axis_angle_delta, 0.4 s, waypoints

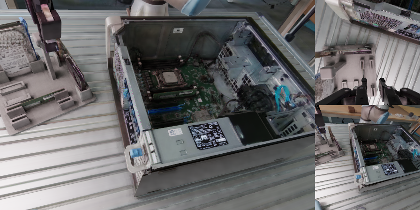R 376 -324 214, 0 0 -100, 95 30 0, 23. Camera 737 -264 497, -52 30 -80, 27 95 18

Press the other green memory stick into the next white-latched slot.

position: -0.9 -6.5 -6.7; rotation: 0.01 -0.01 1.00 2.7; gripper: 2.2
